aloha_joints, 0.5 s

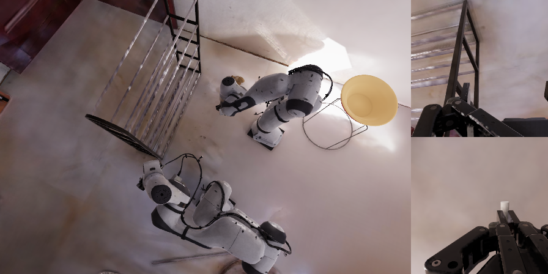R joints -2 -19 18 -172 23 148 36, 272 -230 94, -10 10 -99, 69 73 0, 8. L joints 1 -64 11 -160 6 126 2, 350 370 418, 50 -1 -86, -2 100 -3, 88. Camera 59 282 1468, 15 -20 -97, -80 -59 0
[0.011, -1.119, 0.199, -2.785, 0.105, 2.198, 0.041, 1.00, -0.033, -0.330, 0.312, -3.010, 0.400, 2.580, 0.622, 0.10]

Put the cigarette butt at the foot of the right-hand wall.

[0.011, -1.119, 0.199, -2.785, 0.105, 2.198, 0.041, 1.00, -0.278, -0.216, 0.098, -2.805, 0.099, 2.445, 0.231, 0.00]
